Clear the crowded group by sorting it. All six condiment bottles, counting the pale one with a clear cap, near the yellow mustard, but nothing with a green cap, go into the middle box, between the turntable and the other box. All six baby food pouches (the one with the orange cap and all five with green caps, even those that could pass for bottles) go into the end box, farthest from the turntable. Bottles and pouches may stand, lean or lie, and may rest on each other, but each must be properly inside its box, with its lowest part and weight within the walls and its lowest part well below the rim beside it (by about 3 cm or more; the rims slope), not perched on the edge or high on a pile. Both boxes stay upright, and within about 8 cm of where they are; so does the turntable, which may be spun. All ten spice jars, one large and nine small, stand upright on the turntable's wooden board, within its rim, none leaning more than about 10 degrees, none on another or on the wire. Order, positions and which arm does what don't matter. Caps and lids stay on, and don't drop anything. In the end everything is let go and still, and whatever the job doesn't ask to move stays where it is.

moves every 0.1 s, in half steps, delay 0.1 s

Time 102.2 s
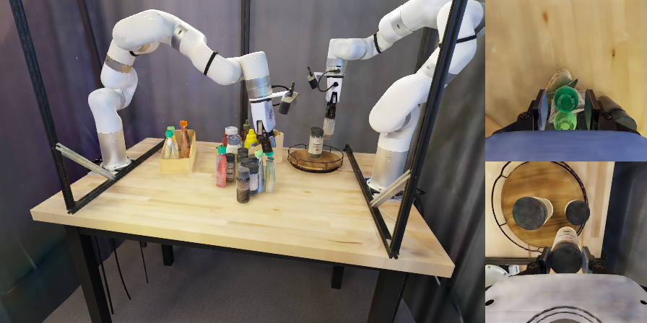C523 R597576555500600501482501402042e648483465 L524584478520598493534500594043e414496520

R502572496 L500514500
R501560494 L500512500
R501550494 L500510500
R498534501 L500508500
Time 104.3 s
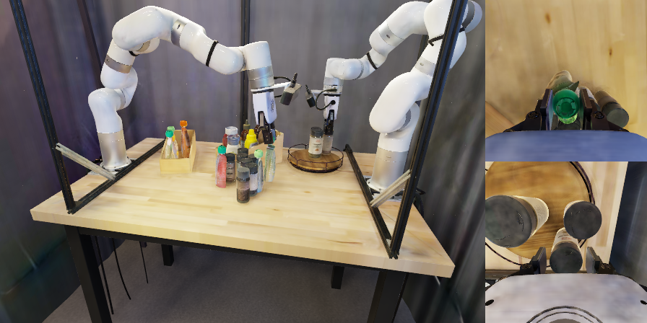C523 R597592556500600500483500402054e644481472 L524574478518598494534500594030e414496519

R492434505 L507398496
R489418498 L507396496
R463432471504490502500 L507398496
R439452444504482502500 L505400497
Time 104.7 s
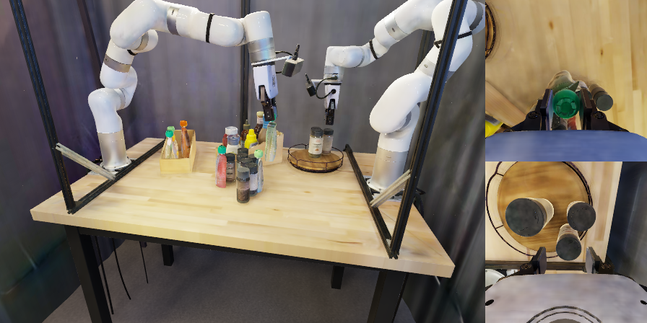C523 R593578553500600500485500401054e648483467 L524552478518598494534500594030e412495519

R423478419502478499500 L490416506
R412492409502476499500 L475428513
R408504404502474499500 L434458535
R410508406502474499500 L403482552
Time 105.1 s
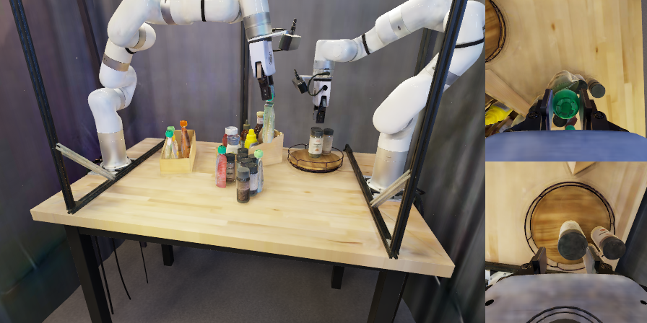C523 R578576537500600500499500400054e652484465 L520540480520598493534500594030e407492520

R410510406499474498500 L381504563
R408510407499472498500 L380516564501502502490
R406508408502472499500 L381524566
R407508405502474499500 L383526565
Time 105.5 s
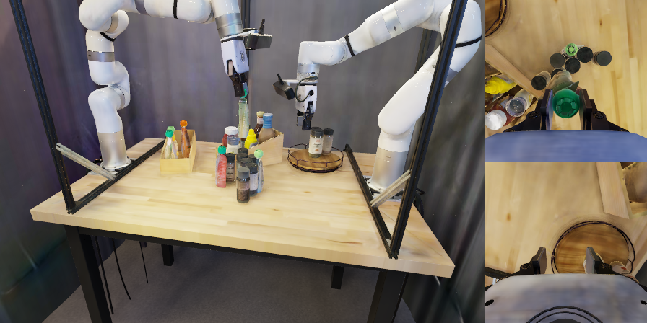C523 R558577518500600500517500401054e649483470 L498541492520598492536500593030e383480528

R407510405500474500500 L383526562
R405510406499474498500 L384526564500502500490
R405510406499474498500 L387526565
R401508404500474500500 L385524566
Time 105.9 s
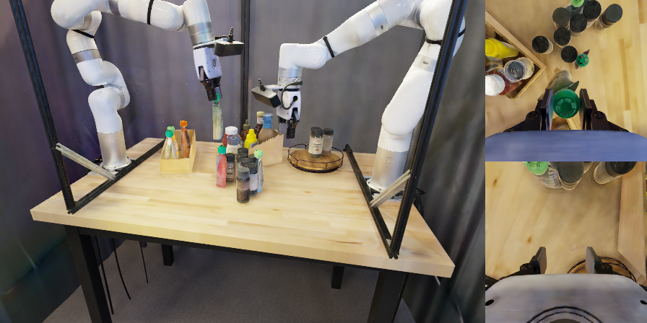C523 R539579498500600500534500406054e637480477 L474546505519598492537500593030e357479533

R401510404500474500500 L386524563
R401510404500474500500 L388524562
R403516403499474498500 L397524558499500498490
R405520402497474499500 L406520553
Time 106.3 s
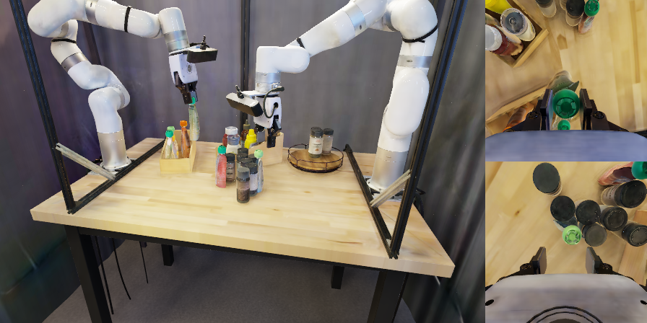C523 R516581477500600501553501415054e617481484 L448552519519598492537500593030e332487537

R418538415497478499500 L433514536
R432550430497482499500 L459508521
R460550459499490498500 L480502510
R481540481 L495498503
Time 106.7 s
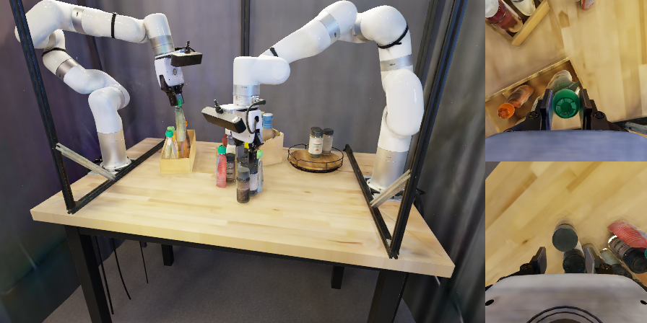C523 R503589463500600501563500423054e601486487 L438555524519598492537500593030e320495539

R494520494
R500506500
hold
hold
